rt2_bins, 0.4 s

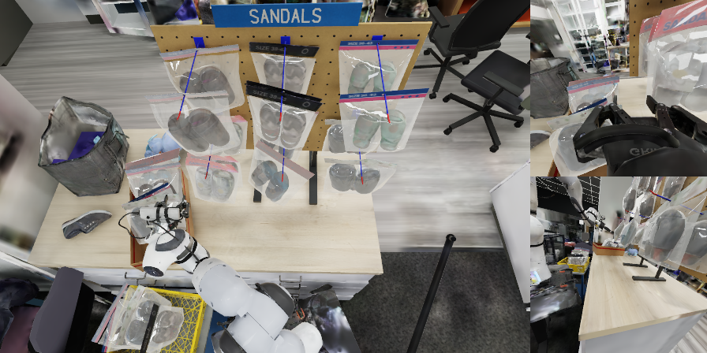R 685 215 321, 90 -30 -33, -35 -93 -10, 67. Camera 10 -1 1447, 48 -12 -87, -35 -94 -6

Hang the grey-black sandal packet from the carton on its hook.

0 132 135 114 78 147 146 61
